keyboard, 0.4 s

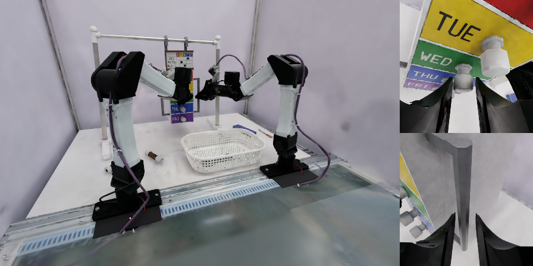R -5 219 1001, -89 -1 45, 45 0 89, 24. L -86 219 919, -21 18 96, 82 -50 27, 27. Camera 456, 0 40 91, 100 0 0

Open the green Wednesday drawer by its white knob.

R> x24 L> d8 f1 s24 x27
